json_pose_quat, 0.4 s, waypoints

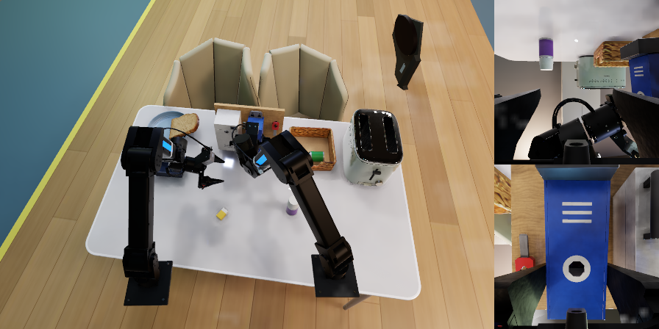R 532 -65 175, 91 -17 -38, 18 98 1, 62. L 386 70 151, -4 -91 -41, 100 -4 1, 83. Camera -191 -28 1101, 54 0 -84, -4 -100 -3
{"right": {"position": [0.532, -0.065, 0.175], "rotation": [0.554, 0.078, 0.828, -0.049], "gripper": 0.062}, "left": {"position": [0.386, 0.070, 0.151], "rotation": [0.377, 0.609, 0.580, -0.389], "gripper": 0.083}}

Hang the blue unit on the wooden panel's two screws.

{"right": {"position": [0.534, -0.065, 0.170], "rotation": [0.558, 0.075, 0.825, -0.049], "gripper": 0.021}, "left": {"position": [0.386, 0.069, 0.151], "gripper": 0.084}}
